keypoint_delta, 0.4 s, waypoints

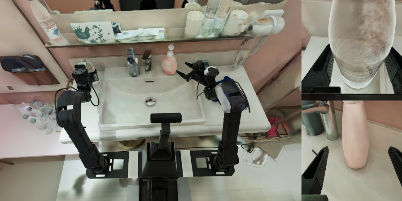R 180 721 651, -76 2 65, 65 2 76, 81. L -374 731 636, -16 34 93, 99 1 17, 61. Camera 879, -1 86 51, 100 1 0

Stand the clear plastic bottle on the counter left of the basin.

R415447455543517557505515488 L492502398428501490511502493
